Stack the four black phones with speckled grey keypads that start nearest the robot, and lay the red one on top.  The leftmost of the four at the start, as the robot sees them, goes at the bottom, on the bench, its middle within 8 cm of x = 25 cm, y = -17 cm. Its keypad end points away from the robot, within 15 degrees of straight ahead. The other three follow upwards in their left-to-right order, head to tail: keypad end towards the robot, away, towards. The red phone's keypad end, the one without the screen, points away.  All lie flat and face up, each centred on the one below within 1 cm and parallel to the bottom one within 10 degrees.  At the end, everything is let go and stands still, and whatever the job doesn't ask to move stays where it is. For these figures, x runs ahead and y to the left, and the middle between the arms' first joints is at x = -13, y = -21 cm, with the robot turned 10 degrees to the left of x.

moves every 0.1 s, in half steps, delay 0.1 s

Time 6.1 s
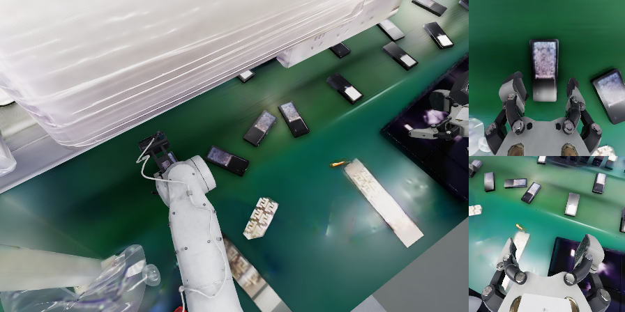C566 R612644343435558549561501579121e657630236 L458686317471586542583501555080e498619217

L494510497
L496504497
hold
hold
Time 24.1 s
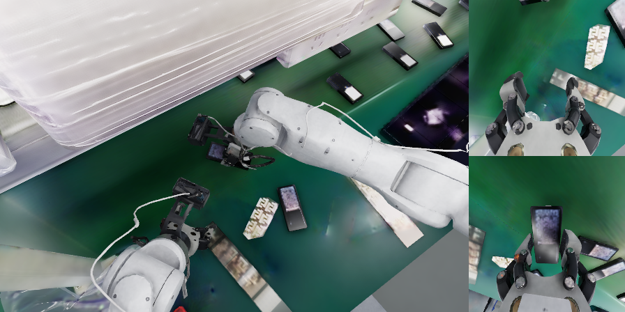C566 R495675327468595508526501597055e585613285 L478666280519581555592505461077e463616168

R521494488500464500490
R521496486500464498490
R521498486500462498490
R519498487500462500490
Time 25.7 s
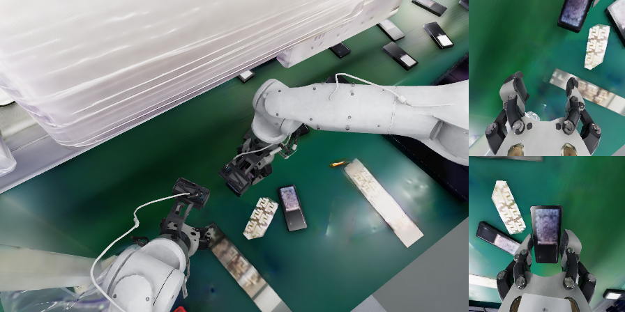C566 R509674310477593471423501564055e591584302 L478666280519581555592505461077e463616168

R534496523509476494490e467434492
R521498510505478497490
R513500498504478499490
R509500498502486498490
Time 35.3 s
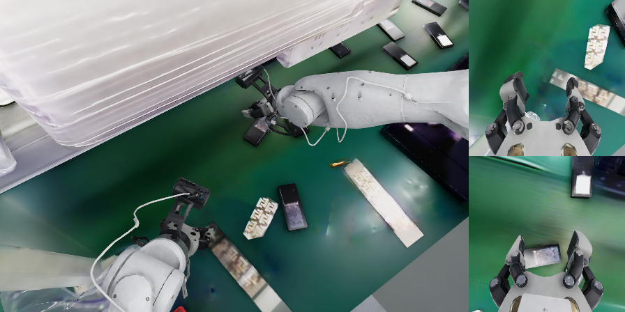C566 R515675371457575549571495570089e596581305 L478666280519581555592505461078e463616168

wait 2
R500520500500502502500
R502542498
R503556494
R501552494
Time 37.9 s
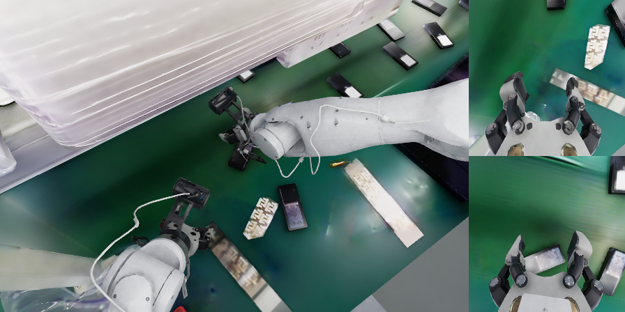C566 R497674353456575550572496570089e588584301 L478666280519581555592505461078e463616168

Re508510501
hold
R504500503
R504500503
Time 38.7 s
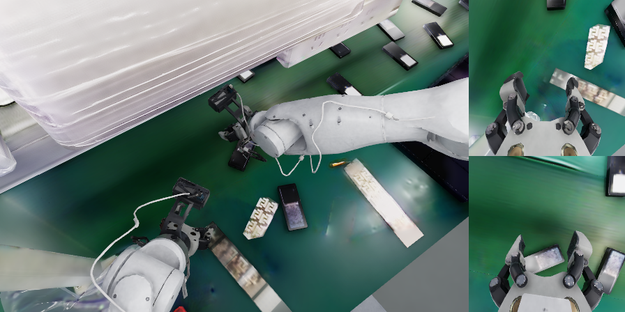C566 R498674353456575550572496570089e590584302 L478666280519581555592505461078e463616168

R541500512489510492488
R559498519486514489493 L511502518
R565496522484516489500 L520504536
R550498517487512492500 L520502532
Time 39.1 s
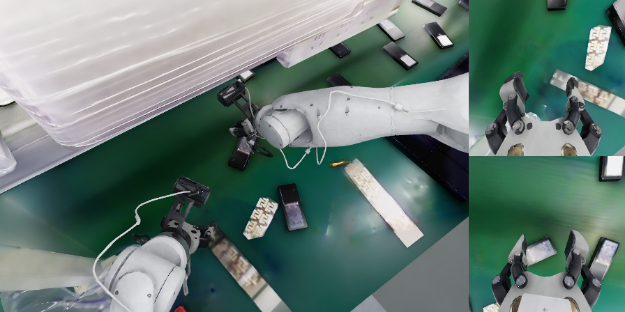C566 R509675355467583545578497563079e593581304 L479667284519582555592505461078e464617171

R548496517487512492500 L521504539504500499500
R560498517484514489500 L527508552
R567496525484516489500e529496509 L535508553
R565496524485516491500e529500507 L534506557504502501500
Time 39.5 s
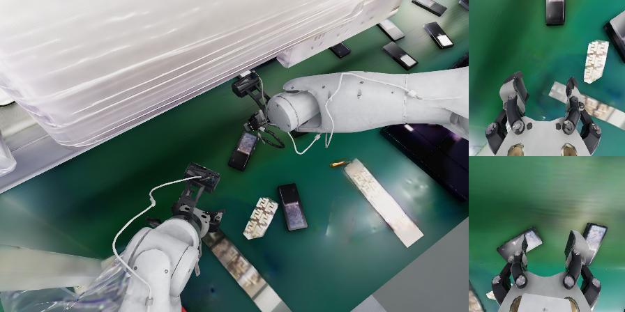C566 R521675358478590538583497556079e597579305 L484668292519580556592505462078e467619179

R561500520483516495500 L533508563
R564502518481514492500 L537508566504500501500
R539496517491510494500 L524504545
R538496515491510496500 L527504542
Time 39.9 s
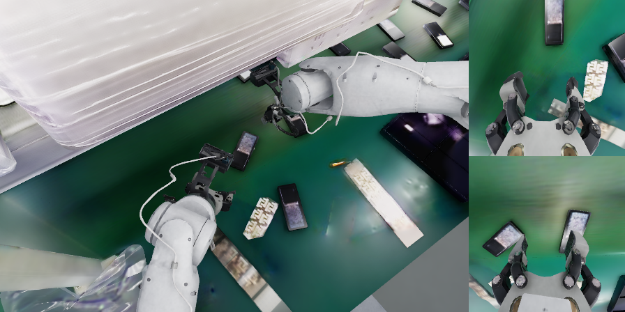C566 R531675361485594530587499548079e601579306 L490670303518579558592507461078e471621189

R547500511485510495500 L530508556502502500500
R559498523485512493500 L541506567504502499500
R538498517491508496500 L525504543
R528498511492508497500 L525506543502500500500
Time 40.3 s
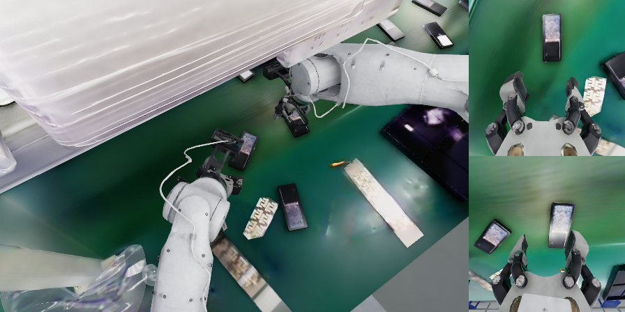C566 R540675364490597521591500542079e602578307 L495671313519578559592507461078e476620199

R533500508491508496500 L528508556504500501500
R536500513491508496500 L541508565
R525500509492506499500 L525504543
R511502504e504510499 L523504541502502500500
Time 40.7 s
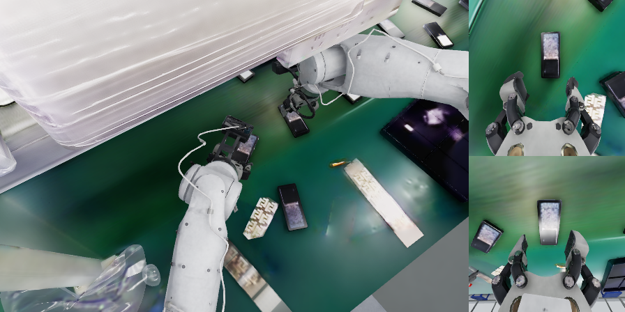C566 R547674366493599515593500537079e603579307 L501673324519577561592508461078e482619208

L523506549504500503500
R498504498 L530506546
L523504539502502500500
L510502522
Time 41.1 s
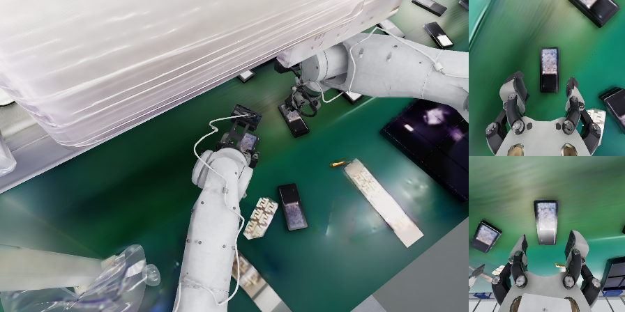C566 R548675366494599514593501537079e603580307 L506674333518576562592510461078e487616216

L509502518
L513502519
L515500519
L511500516
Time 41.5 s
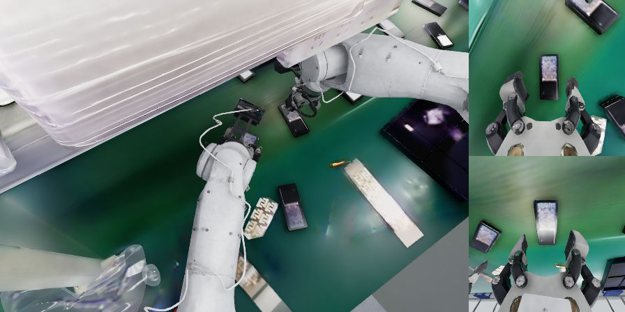C566 R548675366494599514593501537079e603580307 L507675336519576562591510461078e489613220

L508500514502500500500
L508500512
L508502512
L508500512
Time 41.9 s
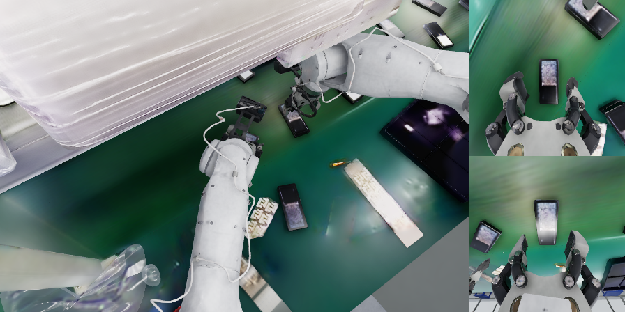C566 R548675366494599514593501537079e603580307 L509675339519576563591510461078e491612222

L508500512
L505498507
L504498503
hold
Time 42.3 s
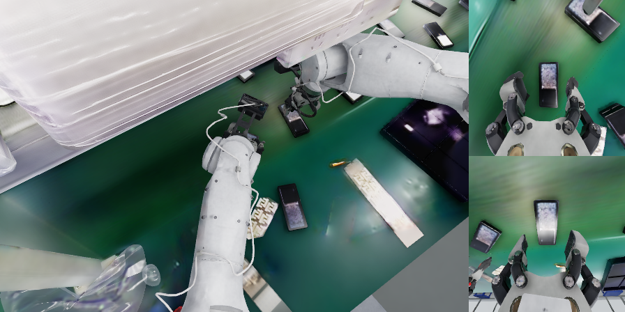C566 R548675366494599514593501537079e603580307 L509675340518576563592510461078e493611224

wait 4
L500520500
L496536497502500502500
L495538495
L499532496
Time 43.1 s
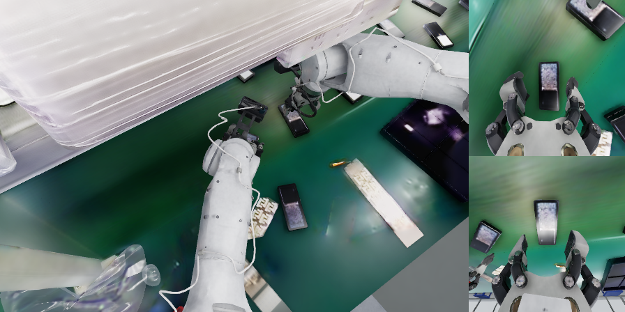C566 R548675366494599514593501537079e603580307 L509679341518575564591511461078e494610225

L501528496
L500522498
L500516500
L500512500
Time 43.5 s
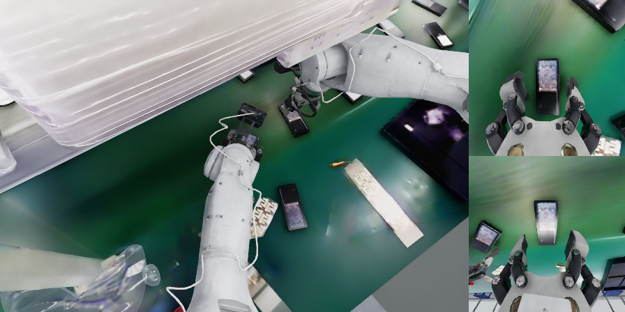C566 R548675366494599514593501537079e603580307 L509684340518575563591511461078e496610226

L500512500
L500512500
L500512500
L500510500
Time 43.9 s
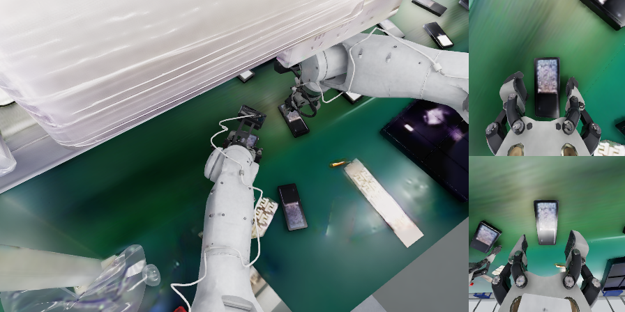C566 R548675366494599514593501537079e603580307 L509687340518575563591511461078e498609227

L500506500
hold
hold
hold
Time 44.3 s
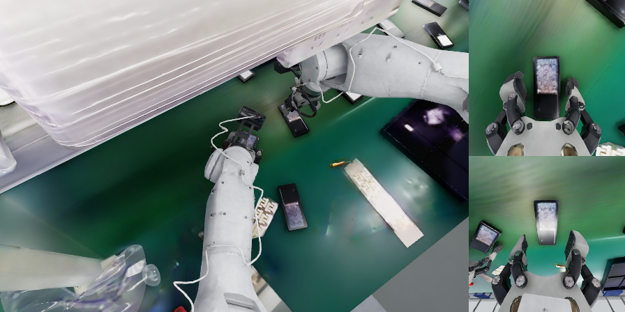C566 R548675366494599514593501537079e603580307 L509688340518575563591511461078e498609227

L500498500502500500460
L500498500502500500460
L500502498500498500460
L498504498500498500460
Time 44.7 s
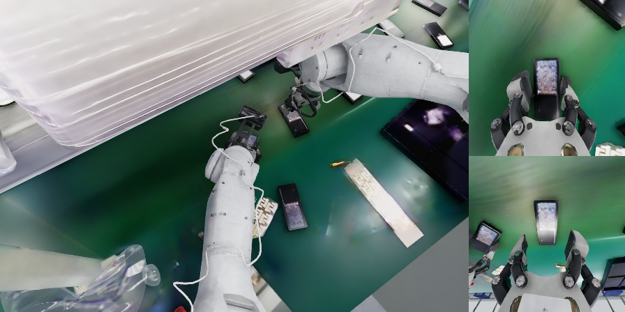C566 R548675366494599514593501537079e603580307 L509687341518575564591512461056e498609227

L498502498500500500460
L500502498500500500460
L500482498
L500462498
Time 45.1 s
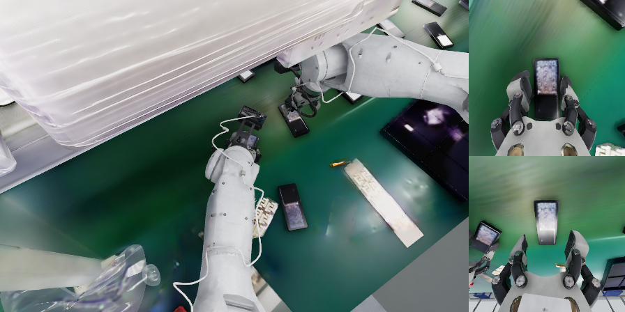C566 R548675366494599514593501537079e603580307 L509687340517575564591512461055e497610226

L500434498502498498490
L501420492502496498490
L502432470502488498490
L503448450504482499490
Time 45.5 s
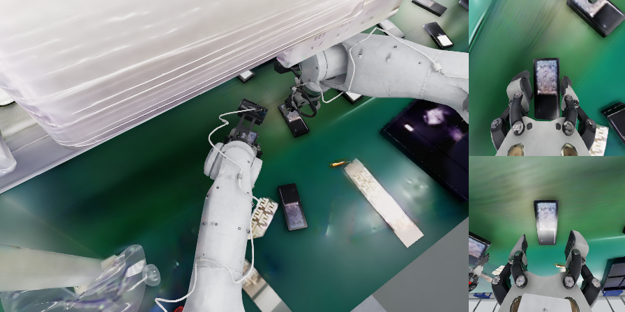C566 R548675366494599514593501537079e603580307 L508674336513576564593512466055e491615219

L507468450502484498490
L506480446502482498490
L503488438502478498490
L505498438502482498490
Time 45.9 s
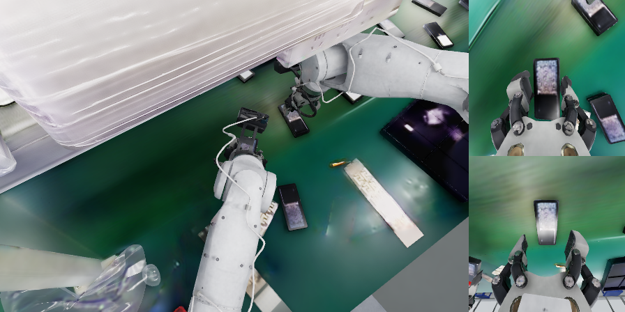C566 R548675366494599514593501537079e603580307 L508670326505575566597512479055e488621209

L506496444502484498490
L505496450500484498490
L506498458500486498490
L504498466502490500490
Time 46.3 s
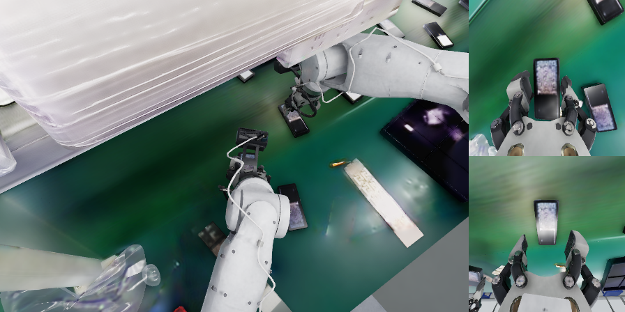C566 R548675366494599514593501537079e603580307 L509670314496575566599511493055e488627199

L504498480
L503496484500496500490
L499494484500494500490
L501496484502494500490
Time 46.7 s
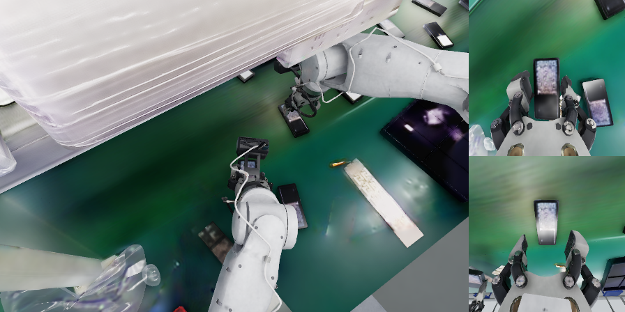C566 R548675366494599514593501537079e603580307 L509670310493575566599511497055e488628195

L501498486502494500490
L502498488
L502496490500498500490
L500496490500496500490
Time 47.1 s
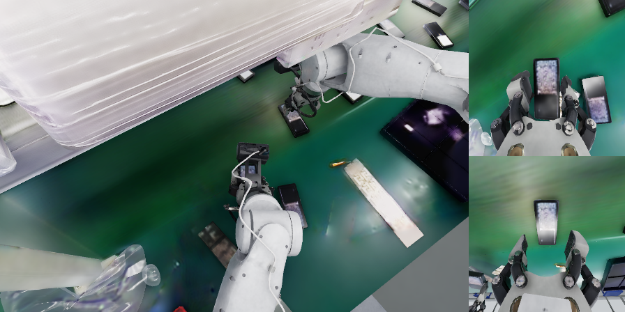C566 R548675366494599514593501537079e603580307 L509670307491575566599511500055e488629193

L500496490
L501498494500498500490
hold
L502496500
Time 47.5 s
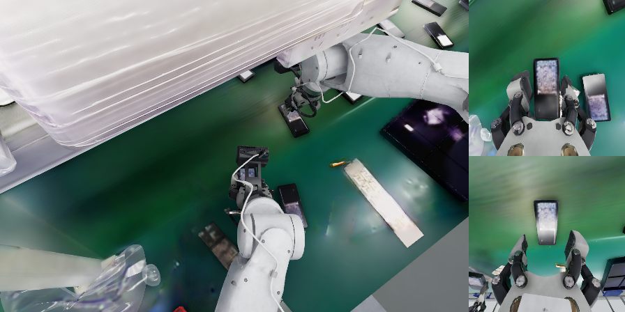C566 R548675366494599514593501537079e603580307 L509670306490575565599511502055e489630192

L502496500
L502496502
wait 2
L519498495502496500490
L538498491502494500490
L566502484498494498490
L572500483498492498490
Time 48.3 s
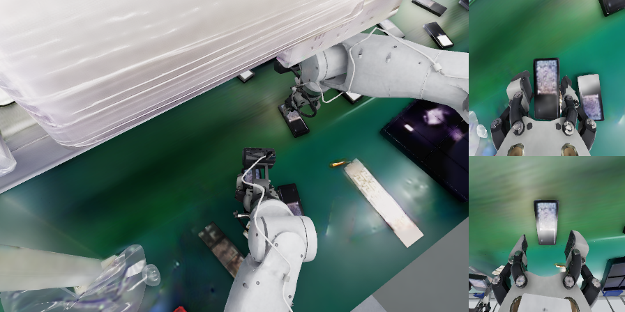C566 R548675366494599514593501537079e603580307 L515670304486575565599512507055e492631192

L553500489
L551504489500496498490
L560506485500490500490
L570508483498494500490
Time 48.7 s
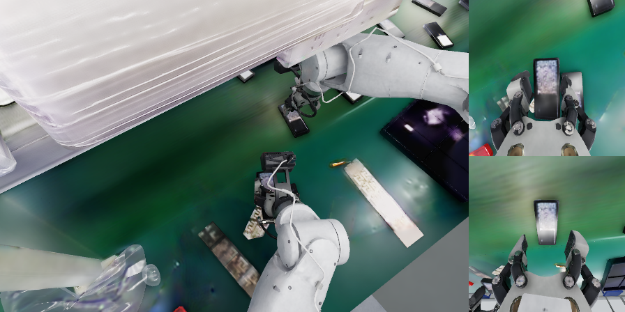C566 R548675366494599514593501537079e603580307 L526669301483574565599511513055e498632193

L558518484498496500490
L545526488500494500490
L539528489
L532522492498496500490
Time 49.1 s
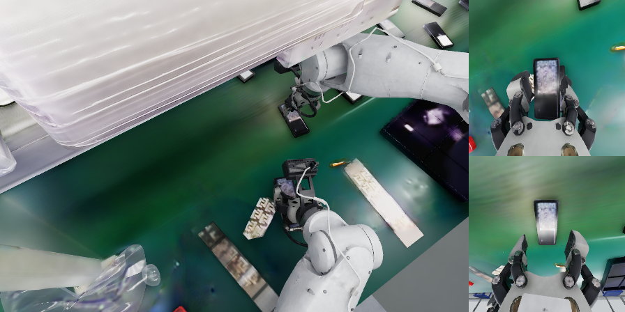C566 R548675366494599514593501537079e603580307 L535673299481574564598511516055e505633194

L517512495e533506488
L509516498e530508483
L501522496
L499522496
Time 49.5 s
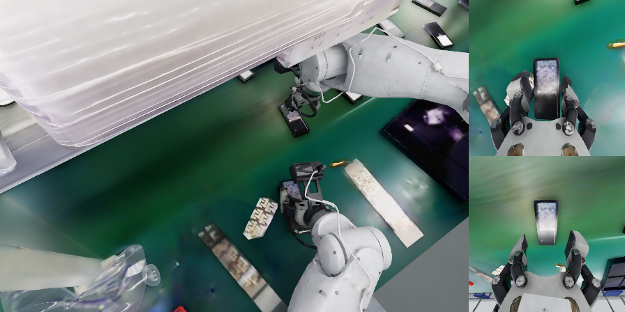C566 R548675366494599514593501537079e603580307 L538676298480575563598511518055e510634193

L500516500
L500516500
L500514500e516504489
L500514498e519504487
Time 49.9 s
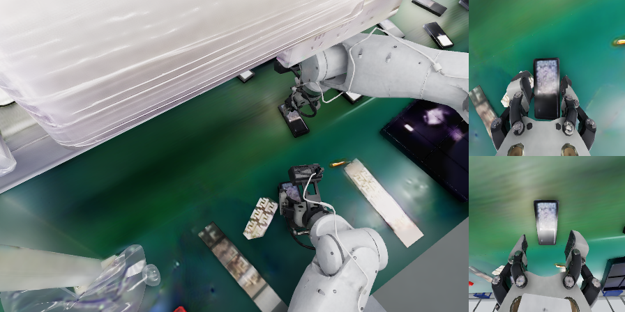C566 R548675366494599514593501537079e603580307 L538679299480575563598512518055e511635192

L503516496
L500510498
L500504500
hold
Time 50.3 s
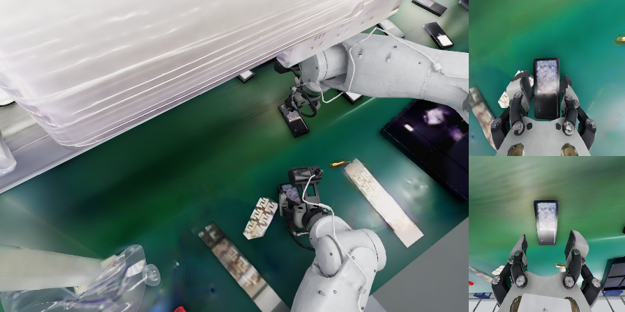C566 R548675366494599514593501537079e603580307 L539681298480575563598512518055e513635190

hold
hold
R504520489 L498500500500500500524
R506540479502498498500 L498500500500500500524
R508560481 L500494500500500500520
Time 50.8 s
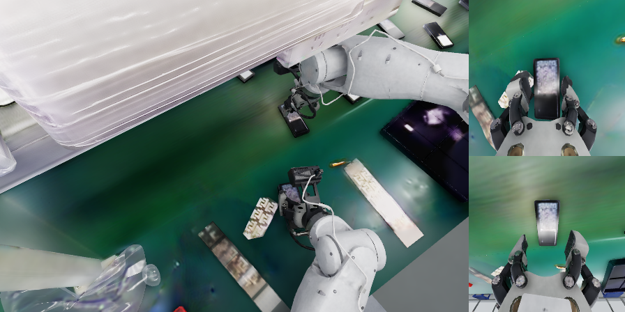C566 R547678364493599515593500537079e603582306 L539681298480575563598511518073e513635190

R508566491 L500488500500500500505
R505542497 L500472500
R503514496 L498460502
L482456487496508497500
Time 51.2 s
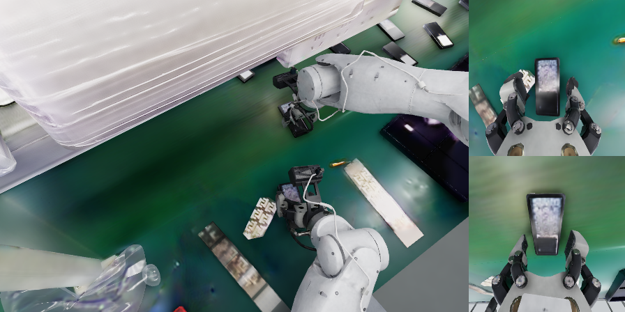C566 R549687363495599515593499538079e602586305 L539676298480575562598511518078e511635190

L465456467492514497500
L460466472494510499500
L459478468494512499500e467502471
L453488457490516498500e456502461
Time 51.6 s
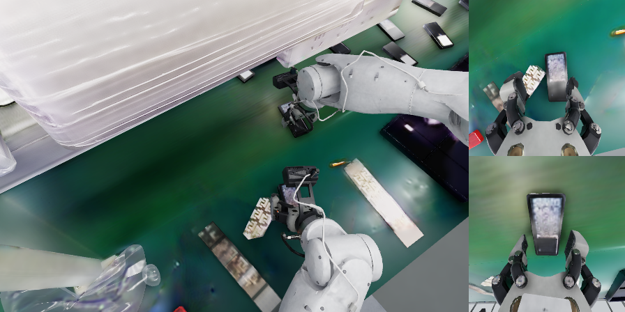C566 R548687363494599515593500538079e602586305 L533670291488579560599510507078e504635187

L444494449488516498500
L463494471494510499500
L463498469492510499500
L458502454488516498500
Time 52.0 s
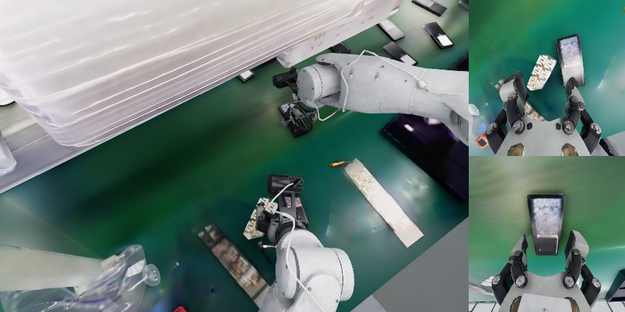C566 R548687363494599515593500538079e602586305 L526670284495583555600508497078e497635181

L440502448487516502500
L463500471492510501500
L463502471492510501500e448480484
L457504455490518500500e431470477
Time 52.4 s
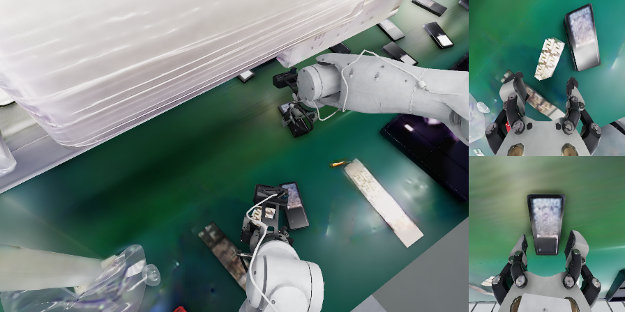C566 R548687363494599515593500538079e602586305 L518671274503588547599505485078e487632175

L438502452489520506500
L460498472493510503500
L462500473493510503500
L457504457489516502500e435458480
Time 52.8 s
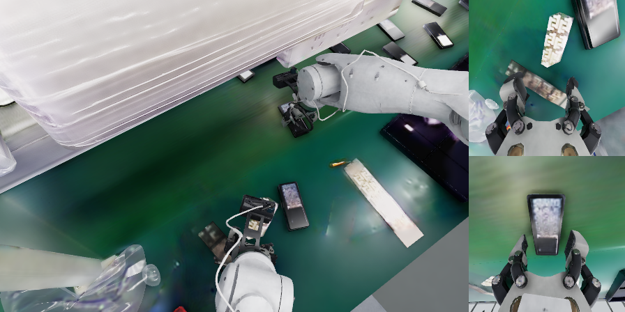C566 R549687363494599515593500538079e602586305 L509672266507591541596505473078e476626170

L440504448487516504500e423444476
L458500472493512507500
L463500471493512505500
L457504455489518504500
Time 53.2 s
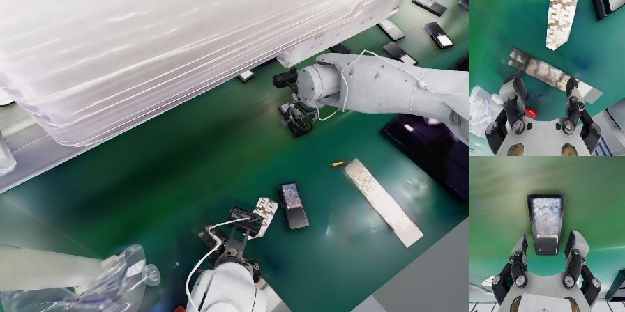C566 R548687363494599515593500538079e602586305 L501673258510594532593503462078e466618166

L440504450487518506500e441438477
L465502471493510503500e451446491
L456502472493512507500
L455506455489518506500
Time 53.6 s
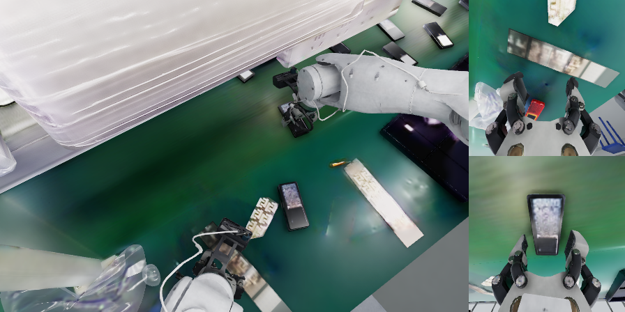C566 R548687363494599515593500538079e602586305 L494673251511596526589503454078e459610162

L440506448486518508500
L463502469493510505500e471456491
L461502470493510507500e471452491
L452506454488518508500
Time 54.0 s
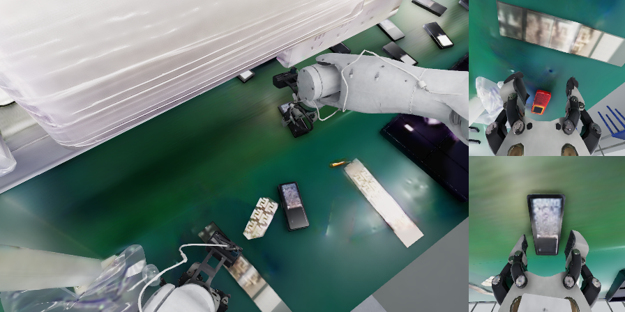C566 R548687363494599515593500538079e602586305 L485674242510598517582501443078e454602158

L442506449488520508500
L465504467493510505500
L467504469493508505500
L462504462491514506500e486464489
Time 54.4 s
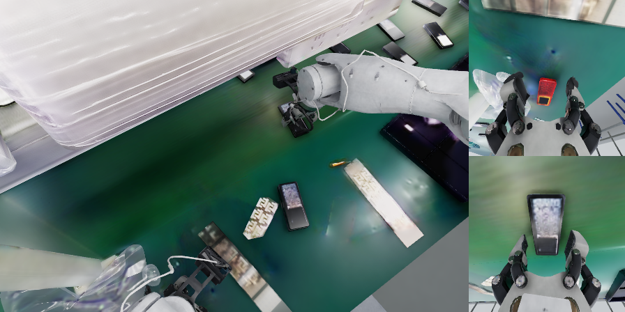C566 R548687363494599515593500538079e602586305 L477675234508599510576501435078e451596155

L458504462490514508500e486462489
L465502471493512507500
L481502484495506503500
L482502487497504504500
